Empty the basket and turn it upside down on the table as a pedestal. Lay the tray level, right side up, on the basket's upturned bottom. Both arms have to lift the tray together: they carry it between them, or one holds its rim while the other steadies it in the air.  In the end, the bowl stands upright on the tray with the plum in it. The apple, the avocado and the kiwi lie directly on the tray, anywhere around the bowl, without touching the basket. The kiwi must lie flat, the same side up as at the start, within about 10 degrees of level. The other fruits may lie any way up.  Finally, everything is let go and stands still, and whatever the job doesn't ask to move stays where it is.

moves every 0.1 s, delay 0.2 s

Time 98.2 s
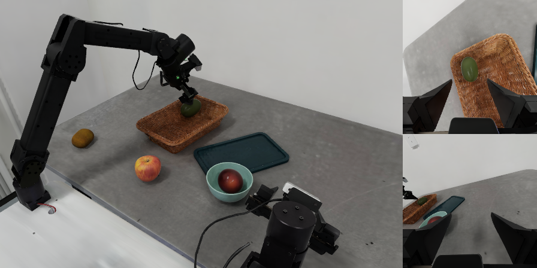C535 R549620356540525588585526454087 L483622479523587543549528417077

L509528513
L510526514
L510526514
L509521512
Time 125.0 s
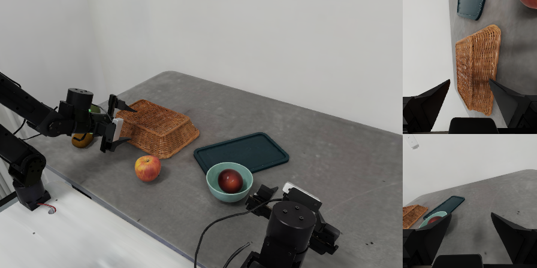C535 R549620356540525588585526454087 L443628443563547562472588462085

L494502502501496501500
L493501503501495501500
L493501504501495501500
L493501504501495501500
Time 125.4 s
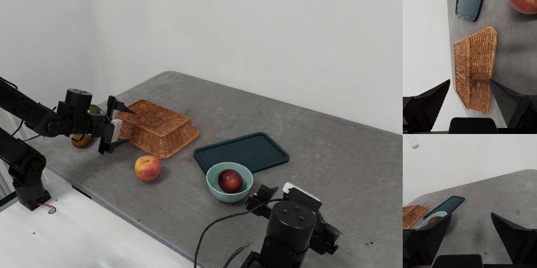C535 R549620356540525588585526454087 L443629442563549561471587460085

L493501504502496501500
L494501504502496501500
L494500503502496501500
L494500503502496501500
L494501504502496501500
L494501503501496502500
L494500503502496501500
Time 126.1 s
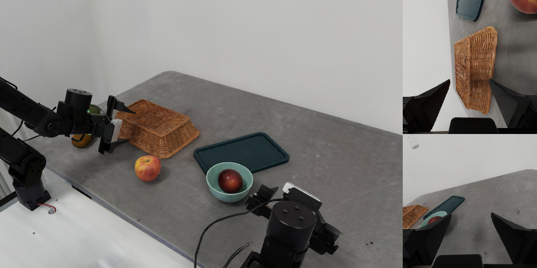C535 R549620356540525588585526454087 L443629442563549561471587460085

L493501504502496501500
L494500505502496501500
L494500503502496501500
L494500503502496501500
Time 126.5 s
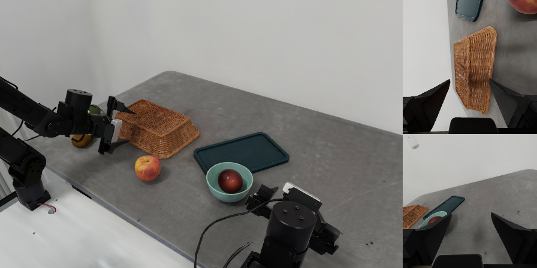C535 R549620356540525588585526454087 L442629442563549561471587460085

L494500503502496501500
L494500504502496501500
L494501504502496502500
R501501504499498500500 L498498502499492499500
R501501509498497500500 L501495501497488497500
R501500515498495500500 L504492501494484494496
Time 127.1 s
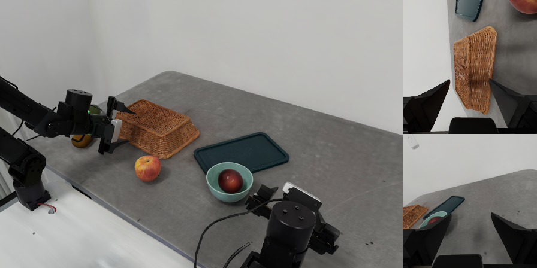C535 R549620356540526588585526454087 L443629441562549561471587460085

R502498518499494499500 L505491501493481493500
R503495522499492499500 L506490501492479492494
R504494524500492498500 L506490501491478491495
R504494526499491498500 L506490500491477490494
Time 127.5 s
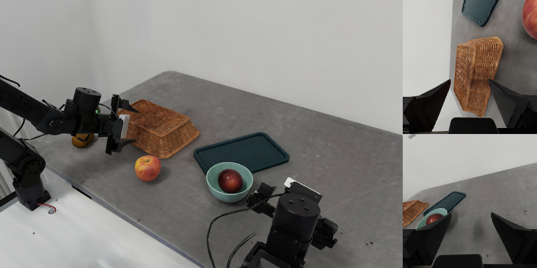C535 R549623361534532588587526457087 L448626439558550564483584449082

R504495526499491498500 L506491500491477490500
R503496527498490499494 L507490500491477490495
R503498526498491499494 L507490500491477490500
R503499526498491499495 L507491499491477490500
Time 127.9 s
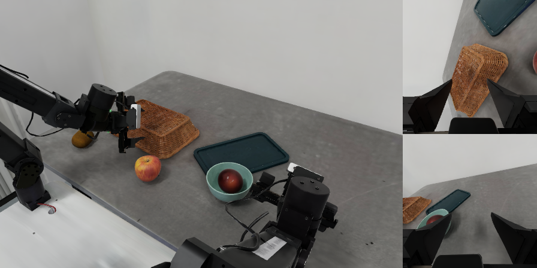C535 R550623370524536590591525466086 L454623437550554568504577436075

R503500526497491499500 L507491499492477490500
R502500526497490499500 L507491499492477490495
R502501526497490500500 L507491500493478490495
R501503525496490500500 L507492499493478490495
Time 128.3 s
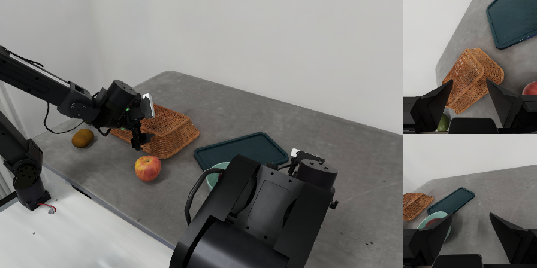C535 R552624379514541590594524475081 L460621435541559570526566429072

R501504525496490500500 L508492499493478490500
R501505524495490501500 L509493498493478490500
R501506523495490501500 L509493499493478490500
R500506523495490501495 L510494498494478490500
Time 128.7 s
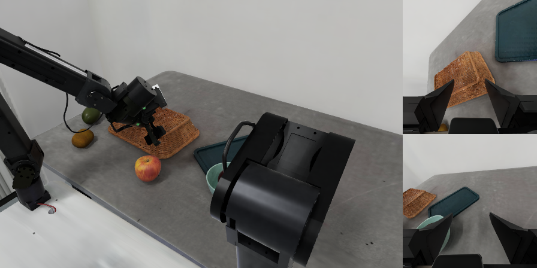C535 R553625389504545589596523485081 L467619432533564569549551429067

R500507523494490501495 L510495498494478490500
R500507523494490501500 L510497498494479491500
R500508523494490502500 L510497499495479491500
R499508522494490502500 L510499498494480491500
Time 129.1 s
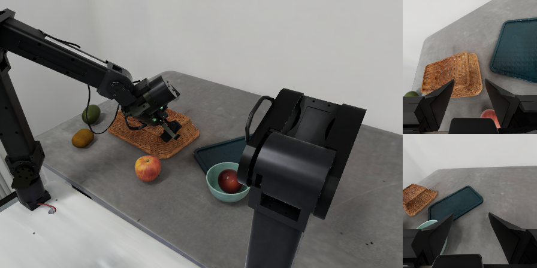C535 R554626399493550586597523494076 L473619430525570566570535437067

R499508522495490502500 L511501498494480490500
R500508522495490502500 L511502498494480490500
R500508522494490502500 L512502498494480491500
R499508522494490501494 L512503498494481491500
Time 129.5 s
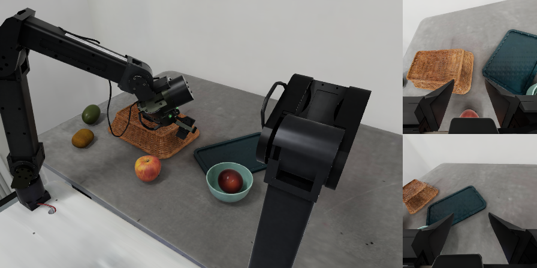C535 R555627408483555582597525504076 L480620427519576562586518451067

R498509522494490502494 L511504498494481491500
R499510521494490502500 L511505498494481492500
R499510521494490502500 L512505498495481492500
R499510521494490502500 L511506498495481492500
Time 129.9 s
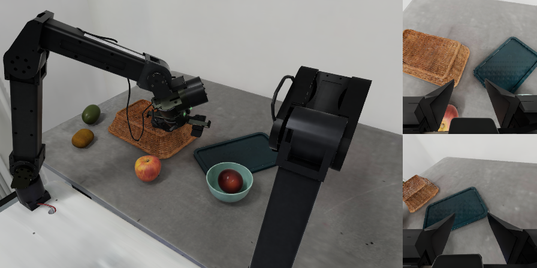C535 R557629418474559576596526513071 L486622424515582555596502470067

R498510521494490503500 L511507498495482491500
R498510520493490503500 L511507499494482491500
R498510519493490503500 L512508500494482492500
R497511518494490503495 L511509500495482492500
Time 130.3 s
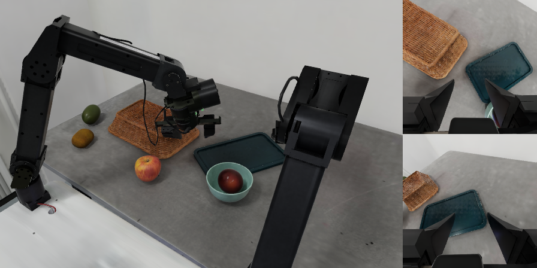C535 R558630427465563569594527522071 L492626421514587547599488492067

R497511514494491503495 L509508501496483494500
R496510509495493503500 L505505503499487496500
R496508506496495503500 L504504504500489497500
R496507505497496503500 L503505505500490497500
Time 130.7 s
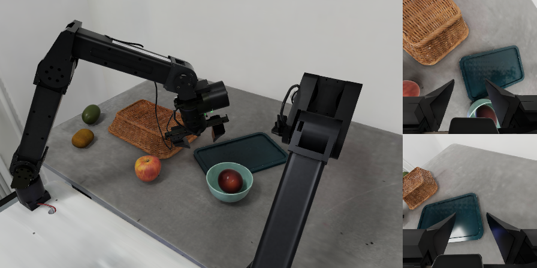C535 R559632435458566562591530530067 L498629418515591539596478514067

R496508505497496502500 L503505505500491497500
R496508504497496502500 L503504506501492497500
R496508502497497502500 L501502507503494499500
R496507502497497503500 L501502507503494499500
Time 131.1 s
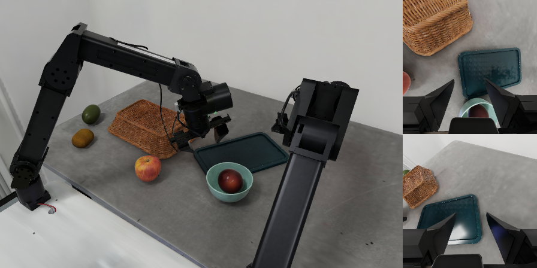C535 R560632438456567559589530533066 L500631417516592535593474526067

R497507503497497503500 L501503506502494499500
R496508503497497503500 L502504506502493499500
R496508501497497503500 L500502507503495499500
R495507499498498502500 L498500508505497500500
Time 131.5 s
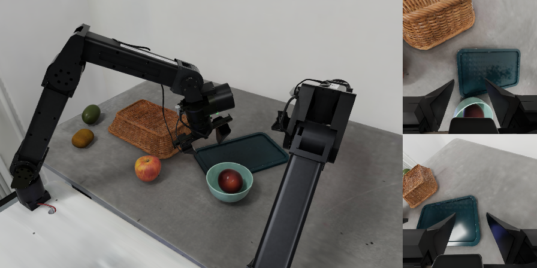C535 R560633440454568557589531534066 L502632416517593532590472533067

R495506498499499502500 L497500508506498501500
R496506498 L495500509506499502500
R497504499 L495499509506499502500
R497503499 L495499509506499502500
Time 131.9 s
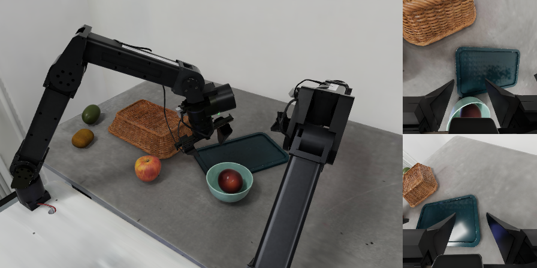C535 R560634440453569555588532535066 L503633416518593532589471536067

R497504499 L495499509506499502500
R497504499 L495499509506499502500
R497504499 L495500509506499502500
R497504499 L496499508505499502500
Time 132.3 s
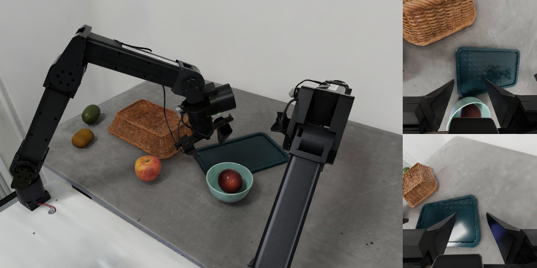C535 R560634440453569555588532535066 L503633416518593532589471536067

R497504498 L498499505503499501500
R497503499 L498499505
R497503499 L498499505
R497503499 L498499504
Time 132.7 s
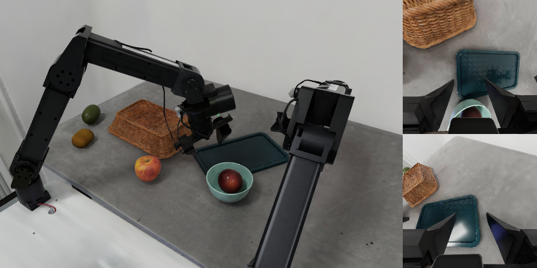C535 R560634440453569555588532535066 L503633417517593534589471535067

R497503499 L498499504
R497503499 L498499504
R497503499 L498499504
R497503499 L498499504
R497503499 L498499503
R497503499 L499499502
R498503499
R499502499
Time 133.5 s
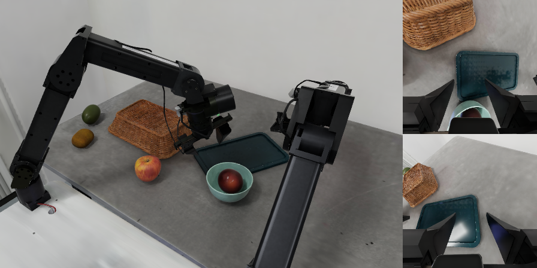C535 R559634440453568555588532535066 L502633418516592536589470535067

R499502499
R499502499
R499503499
R499503499
R499502499
R499502499
R499502499
R499502499
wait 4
R496511502499498501500 L499510499
R492521504499497501500 L498520498
R490528504499496500500 L498527498500499500500
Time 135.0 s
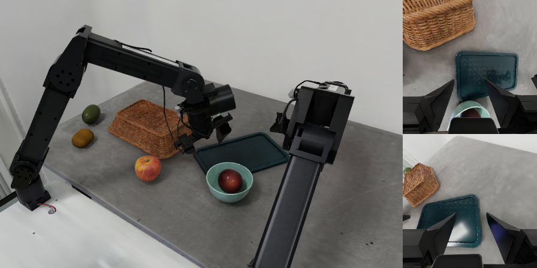C535 R559634440452568555587533536066 L502633418516592536589470535067

R490528504500496500500 L500527498500498500500
R494523503 L502522499
R496520501 L503518499
R495512499 L506511502
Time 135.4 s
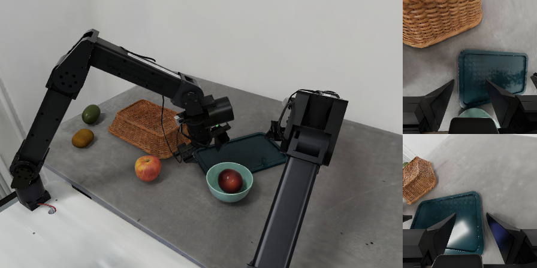C535 R555643441449568552586535539066 L502641418515592537588471537067

R491507497 L508507503
R489503496 L510503504
R488502495 L510502504
R490502496 L509502503
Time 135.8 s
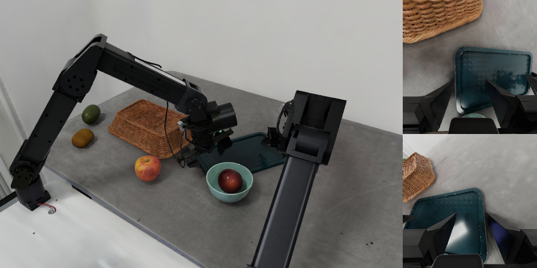C535 R553647440449568553585533540066 L504645418515592537588471537067

R492501497 L508501503
R491501497 L507501503500500497500
R491501497 L507501502500500497500
R490498501 L506498506500500497500
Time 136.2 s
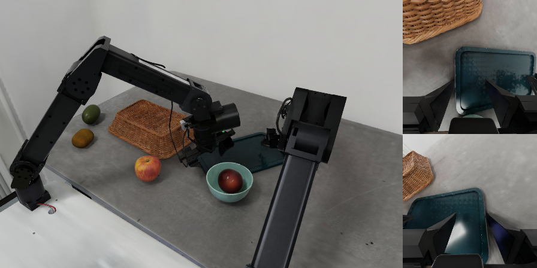C535 R553647440451568554587531539066 L504645418512592536589474537067

R488495505498499502500 L504495510501500497500
R486493508499498502500 L502493513501500497500
R485494509499498503500 L502491513501500497500
R486492507498499504500 L502486511500501496500
